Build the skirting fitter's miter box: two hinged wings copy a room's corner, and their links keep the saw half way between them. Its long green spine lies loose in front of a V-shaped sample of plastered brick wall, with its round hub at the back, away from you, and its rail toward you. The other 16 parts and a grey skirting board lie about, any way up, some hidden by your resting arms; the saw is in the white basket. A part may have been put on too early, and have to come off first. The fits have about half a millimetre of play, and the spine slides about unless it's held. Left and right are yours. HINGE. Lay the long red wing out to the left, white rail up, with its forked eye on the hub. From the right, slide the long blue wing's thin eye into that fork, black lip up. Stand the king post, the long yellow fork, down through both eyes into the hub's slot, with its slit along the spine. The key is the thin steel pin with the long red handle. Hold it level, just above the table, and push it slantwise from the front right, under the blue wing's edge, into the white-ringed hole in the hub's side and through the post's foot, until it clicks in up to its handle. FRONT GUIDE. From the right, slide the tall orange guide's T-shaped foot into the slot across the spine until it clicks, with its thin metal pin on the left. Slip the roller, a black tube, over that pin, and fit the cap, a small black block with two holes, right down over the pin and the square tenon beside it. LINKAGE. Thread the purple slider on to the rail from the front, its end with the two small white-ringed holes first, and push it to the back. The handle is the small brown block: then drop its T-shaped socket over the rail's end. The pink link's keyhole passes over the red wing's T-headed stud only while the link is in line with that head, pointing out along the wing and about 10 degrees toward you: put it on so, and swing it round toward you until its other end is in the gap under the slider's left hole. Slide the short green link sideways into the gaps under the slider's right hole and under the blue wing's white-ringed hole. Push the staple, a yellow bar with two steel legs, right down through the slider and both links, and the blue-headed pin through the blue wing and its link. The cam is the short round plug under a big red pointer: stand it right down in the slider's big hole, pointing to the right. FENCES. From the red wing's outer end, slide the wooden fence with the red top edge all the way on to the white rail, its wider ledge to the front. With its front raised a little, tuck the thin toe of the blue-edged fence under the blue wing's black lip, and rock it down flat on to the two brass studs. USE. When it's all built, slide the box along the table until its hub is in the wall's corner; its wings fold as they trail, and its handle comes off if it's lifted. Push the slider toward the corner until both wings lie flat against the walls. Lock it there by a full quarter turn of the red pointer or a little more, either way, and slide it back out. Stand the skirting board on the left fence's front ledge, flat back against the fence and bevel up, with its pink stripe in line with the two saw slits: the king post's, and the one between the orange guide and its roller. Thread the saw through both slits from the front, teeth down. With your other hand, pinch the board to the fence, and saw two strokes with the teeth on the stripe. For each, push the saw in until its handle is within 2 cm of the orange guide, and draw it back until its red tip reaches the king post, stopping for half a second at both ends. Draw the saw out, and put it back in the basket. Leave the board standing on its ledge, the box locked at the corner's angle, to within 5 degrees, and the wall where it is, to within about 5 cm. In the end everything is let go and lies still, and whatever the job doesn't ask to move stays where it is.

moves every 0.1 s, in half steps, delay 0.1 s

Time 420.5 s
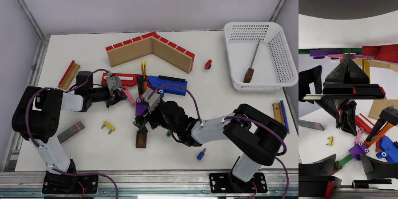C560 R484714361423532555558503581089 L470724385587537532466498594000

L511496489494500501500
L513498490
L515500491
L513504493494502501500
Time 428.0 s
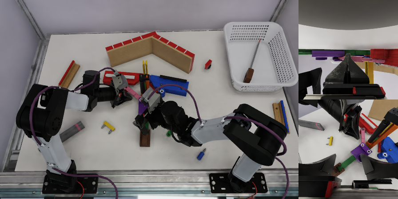C560 R483714361423532555558503581089 L475725384587539530467502594000

hold
hold
L502496501
L502496501
L502496501
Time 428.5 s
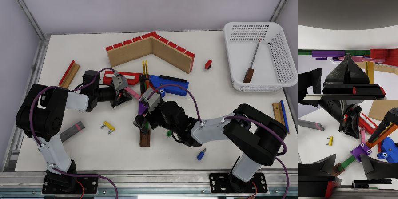C560 R483714361423532555558503581089 L475725384587539530467501594000

L502496507
L503494512
L504492518
L505492519
L508492522
L509496517
L507500513
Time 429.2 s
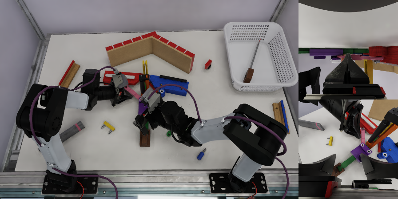C560 R483714361423532555558503581089 L475724386587538530467500594000

L506504512
L504504511
L504504511
L504502508
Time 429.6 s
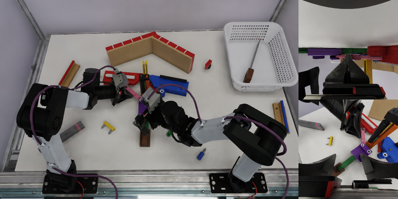C560 R483714361423532555558503581089 L475724386587538530467500594000

L504500505
hold
hold
hold
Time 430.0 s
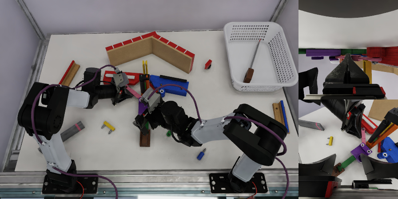C560 R483714361423532555558503581089 L476724387587538530467501595000

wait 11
L493490499
L487484497
L476472494
L469460488
L467436487
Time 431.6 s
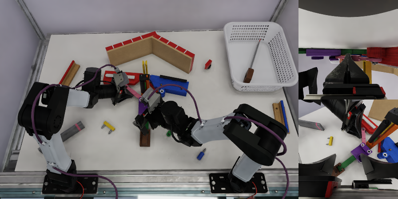C560 R483714361423532555558503581089 L476724387587539530467501594000

L466418489
L474408495499502502540
L479408494496502505540
L482428491492502504540
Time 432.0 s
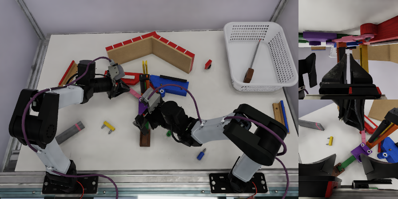C560 R483714361423532555558503581089 L473711390587537532467497594023

L475450503489504514540
L470466520487506523538
L463478535487510533523
L455506539484512541500
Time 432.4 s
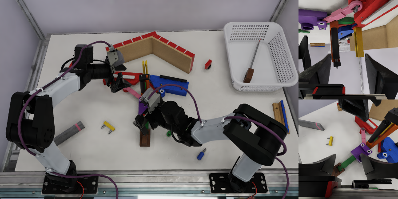C560 R483714361423532555558503581089 L474698394587538531470493595077

R482496524498512499500 L444540523477514546500
R465490546500524497500 L437554509472518549500
R444488566499536494500 L434556494473524548500
R438496574499546492500 L433550486473528548500
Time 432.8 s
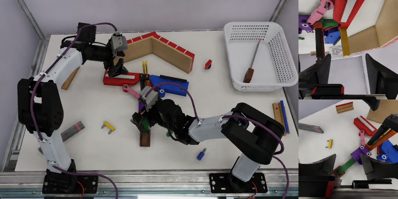C560 R480711364425531558561502579089 L471694408581554524479487597080

R466512554496540492500 L442546468475522536500
R475522552496544489500 L441550459473526535500
R477526553497550488500 L437552454472532534500
R462520556500554490500 L442570470474534530500
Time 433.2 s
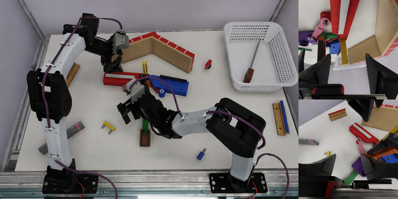C560 R470709372436531570574500568089 L467697411573567513494488599080

R456520550502556491500 L446594471474532528500
R483522535502546491500 L453588459471522521500
R492530529502546491500 L464576465476514514500
R500534526503542492500 L474556475483508509500
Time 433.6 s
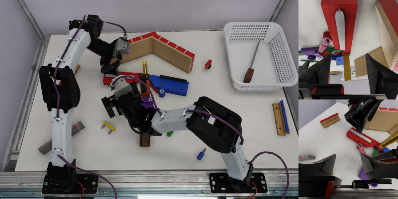C560 R461710378449530581584498554089 L463707412567575500507493600080

R492534524505542494500 L478546486488504506500
R496532515503532492500 L480540487489502504500
R503534510503528492500 L481530485490500503500
R507530508502524494500 L481518483490500503500
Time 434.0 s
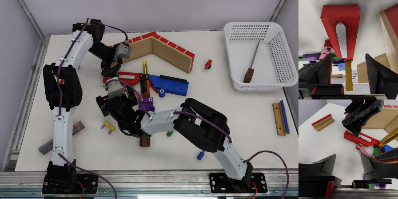C560 R458713381464528589592495539089 L463714412565576496510497599080

R505532509504522495500 L480514480490500503500
R504534505502520494500 L480514477488500503500
R502532504502518494500 L480514477488500503500
R500528503502518497500 L481514475488500503500
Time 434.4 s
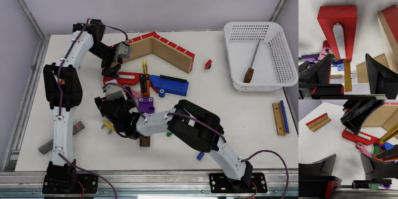C560 R457716382470527592594493533089 L463715413565576497511496599080

R500526503502518497500 L481514475488500503500
R503526502502516497500 L483514477488500503500
R506522502501512496500 L486512479490500503500
R510518503501510496500 L491510485493500502500
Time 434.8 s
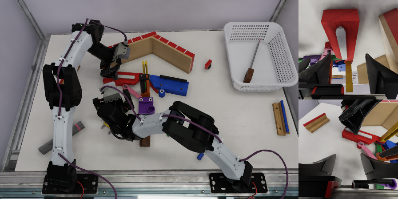C560 R456718382474525593596493529089 L461715412564576495511497599080

R509512502501508496500 L499506492
R509512502500508497500
R509512502500508497500 L503496502
R507512501500506497500 L503496502
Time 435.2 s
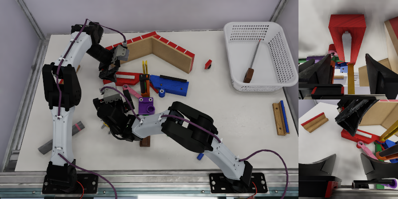C560 R456719382476525594596493526089 L460717410563577493511501599080

R506512499498504496500 L503498502
R504508498 L503496502
L503496502
L503496502
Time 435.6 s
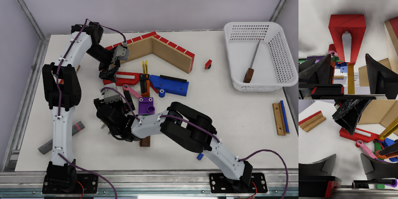C560 R457720382479526594597492524089 L460717410563577493511501599080

L503496502
L503496502
L503496502
L503496502
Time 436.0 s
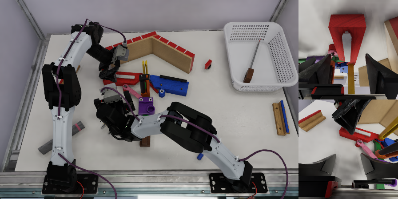C560 R457721382479526594597491524089 L460717410563577493511501599080

L507512508504500498500
L509524512507500498500
L509530512507500498500
L508530509504500498500
L508522509
L508520506
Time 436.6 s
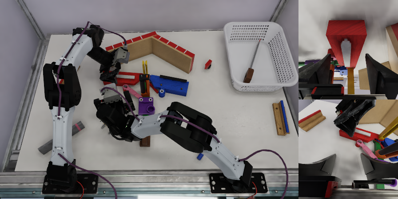C560 R457721382479526594597491524089 L460721410563577493511500599080

L507520501
L507516501500500500500
L507514501
L507514498
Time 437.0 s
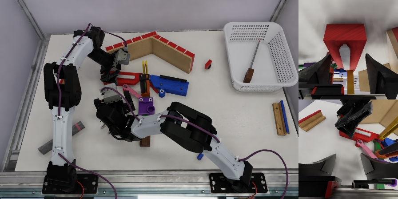C560 R457721382479526594597491524089 L460723411564577494511499599080

L505518496
L505518494497498500500
L504512498
L504506501
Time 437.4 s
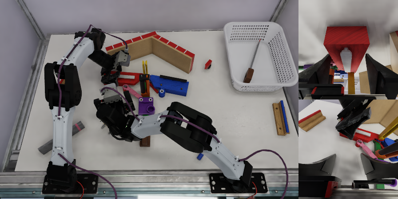C560 R457721382479526594597491524089 L460725410563577493511500599080

L504506501
L504506498
L506506499
L504504498
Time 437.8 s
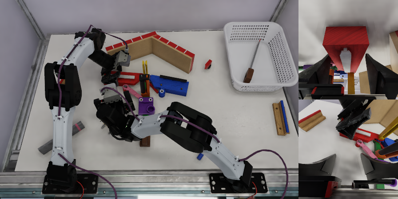C560 R457721382479526594597491524089 L461725410563577493511500599080

hold
hold
hold
L498500499498500499460
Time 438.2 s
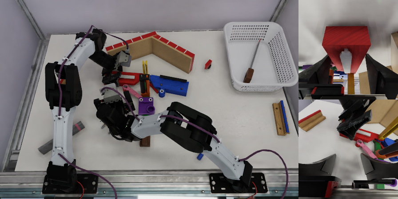C560 R457721382479526594597491524089 L461726410563577493510500599080

L497498500500500500460
L497498500500500500460
L500498500501500498460
L500498500501500498460
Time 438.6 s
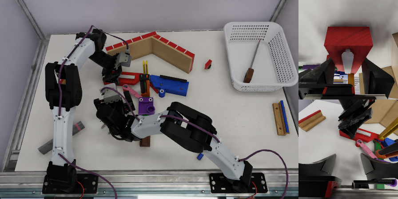C560 R457721382479526594597491524089 L461726410563577493510501599058

L500498500501500498460
hold
hold
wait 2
L502500494500496500490
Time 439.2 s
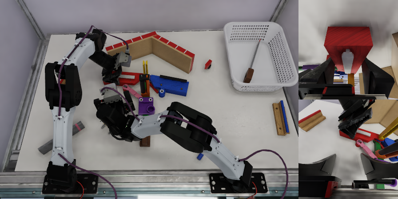C560 R457721382479526594597491524089 L461726410563577493510500599058

L503500490498490499490
L501500486498486499490
L499500484498482499490
L500500490498486499490
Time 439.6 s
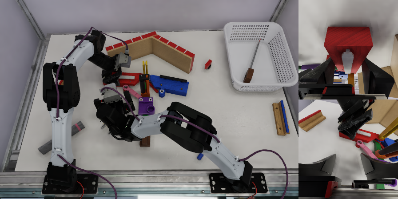C560 R457721382479526594597491524089 L461726408564577496506500600058

L501500496497492500490
hold
hold
hold
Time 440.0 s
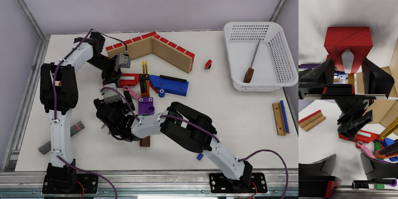C560 R457721382479526594597491524089 L461726407564576499502500600058

L501500498499496502490
L501500496499494502490
hold
hold
hold
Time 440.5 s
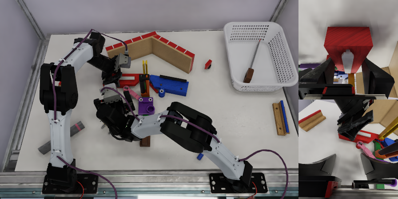C560 R457721382479526594597491524089 L461726407564577499500500600058

hold
hold
hold
hold
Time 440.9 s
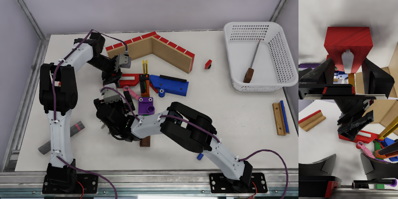C560 R457721382479526594597491524089 L461726407564577500500500600058

hold
hold
L500500500500500500530
L500500500500500500530
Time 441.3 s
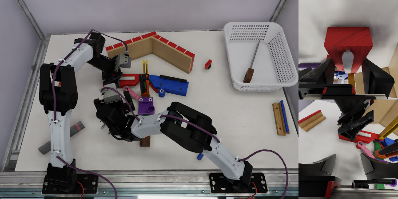C560 R457721382479526594597491524089 L461726407564577500499501600059

L500500500500500500529
L499496504
L497494508
L498494506
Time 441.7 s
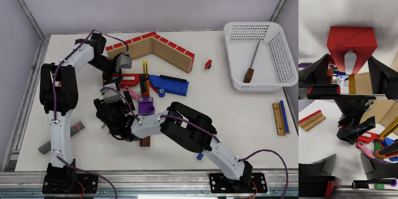C560 R457721382479526594597491524089 L462727406564577499498502600088

L498494506
R509480482501500498492 L501494506
R518458461500500497492 L502494504
R521456460500500497494 L502494504
R535454459496496482500 L502494504
R547468468494494465500 L502494504
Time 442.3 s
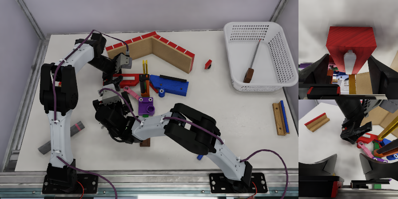C560 R456714378475525594596493527082 L462727406564577499499502600088

R564492473488490447500 L502494504
R566506473486486436500 L502494504
R568514471481482433500 L499486502
R566516473483480431500 L498480499
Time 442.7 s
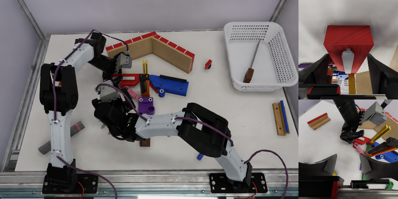C560 R460707374475531592593480532082 L462726407564577500499500600088

R566512473481478433500 L495468496
R567502476480478434500 L492458494
R568492477479476438500 L489440484
R568486477480476441500 L486424476
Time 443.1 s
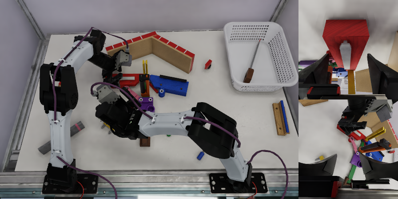C560 R467708371476543587582461542082 L462723407564577500500500600088

R568486477482478445500 L483408464
R569488483482480448500 L481396460
R565492487483484454500 L481402460
R567492489481484455500 L480408454
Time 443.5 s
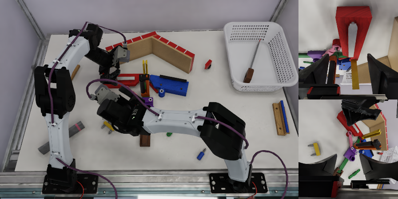C560 R473704366477556579564447556082 L461711404564577500501500600088

R570490488481484455500 L479414448
R564488489482486461500 L479426448494498501500
R571484489479484458500 L479424448
R577480489473480456500 L479424446
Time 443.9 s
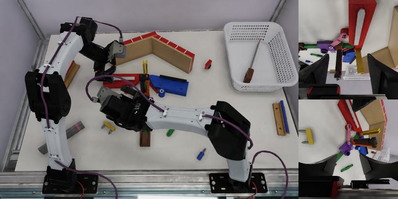C560 R480702365481565573549442565082 L459698398564577500501499600088

R587478492467478454500 L482446458
R593476491463478453500 L485468471
R595478495457476457500 L488486486
R595482495453476459500 L489498491496496499500
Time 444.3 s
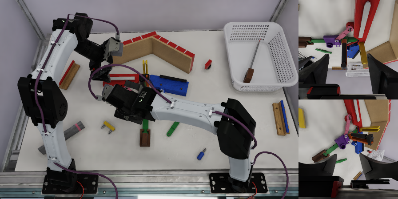C560 R487699365485575564535443574082 L458690394564577501501498600088

R592488505448478470500 L489500494
R589490513443480476500 L491500495
R577498532442484490500 L491500495
R567510544440486499500 L495500494
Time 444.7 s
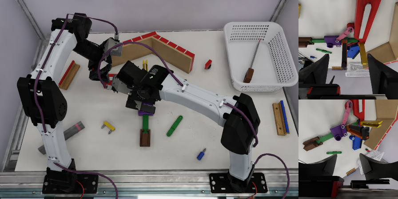C560 R498691370487588546523457587082 L457690393564577501500499600088

R547532524450488496500 L499500492
R543546523450490502500 L501500493
R539546525451490508500 L502502494
R530536526456490511500 L502504497
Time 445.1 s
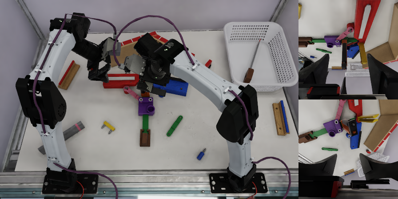C560 R505690380482594530524474594082 L457689393564577501499499600088

R539544545463494515500 L502506497
R541556542465494513500 L501504498
R537564541465494516500
R525576540470494512500
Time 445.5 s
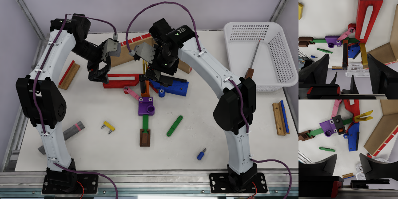C560 R510692390473594520525487596082 L457690392564577500500500600088

R521584529475494509500
R512584517481494505500
R504576511485494503500
R505578506483494502500
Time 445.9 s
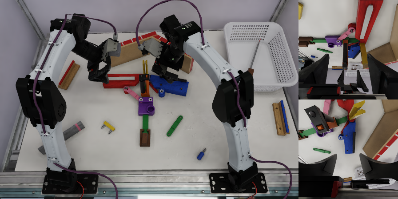C560 R514699397468594515525493596082 L457690392564577500500500600088

R508576503484496501500
R512576501483498499500
R515570497484500498500
R511564496484498498500
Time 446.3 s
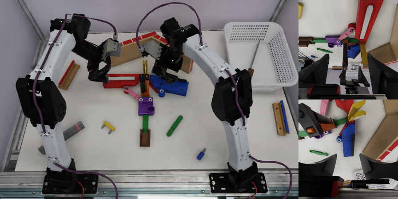C560 R514704399467593515524493597082 L457690392564577500500500600088

R512564494484498498500
R513564493484500498500
R516566492481500498500
R516560489481500498500
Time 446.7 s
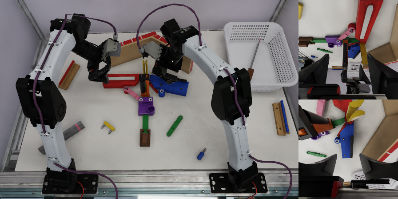C560 R514706401466593515523492597082 L457690392564577500500500600088

R513554487481500498500
R511548486483500499500
R511546483484500498500
R511544483484500498500
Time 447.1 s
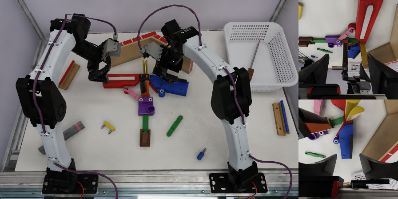C560 R514708402466593515523493597082 L457690392564577500500500600088

R512546481482500497500
R511540483484500498500
R508530486487500497500
R507514488491500498500
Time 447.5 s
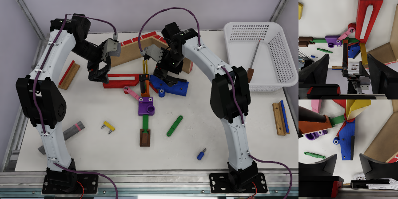C560 R515713401467594511523497597082 L457690392564577500500500600088

R503500490
R501494493
R502494494
R501494496
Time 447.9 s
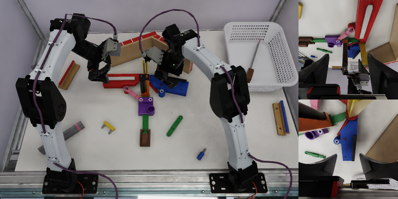C560 R515714400467594508523500597082 L457690392564577500500500600088

R501494498
R500494500
R499494502
R499494502
R499494502
R499494502
R499494502
R499494502
R499494502
R497508510503500502500
R497520518506500505500
R495524519506500505500
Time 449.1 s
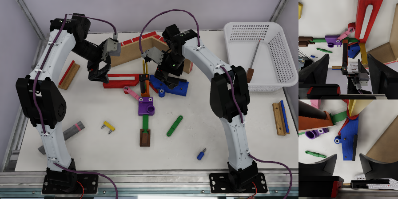C560 R516714399468594507523501597082 L457690392564577500499500600088

R497530518505500504500
R497524518505500504500
R497526513
R500524510
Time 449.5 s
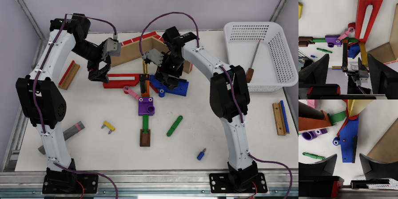C560 R516718400467594508523500597082 L457690392564577500499500600088

R498524509
R499520512
R499520512
R499518507502500501500
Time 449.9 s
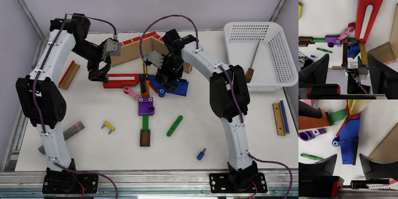C560 R516721399467594507523500597082 L457690392564577500499500600088

R499514507
R498512509
R498512509
R500508510
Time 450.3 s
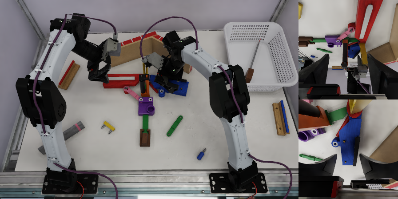C560 R516722399468594507523501597082 L457690392564577500499500600088

R498508509
R498508509
R499508507
R499506507
